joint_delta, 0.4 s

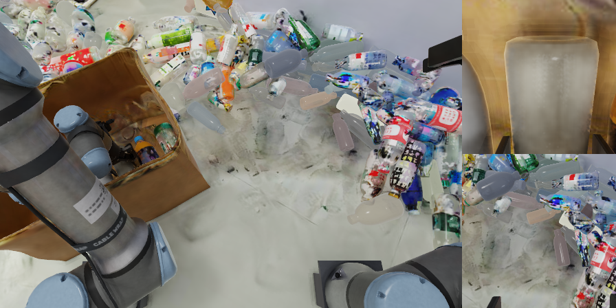R joints -71 -54 -113 -78 83 16, 372 -356 595, 43 0 -90, 2 -100 0, 88. L joints -58 -124 -137 -16 88 1, 386 378 50, -8 -10 -99, 51 -86 4, 70. Camera 74 6 937, 38 0 -92, 0 -100 0

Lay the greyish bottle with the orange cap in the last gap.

R500500500500500500501 L507637488378501498499
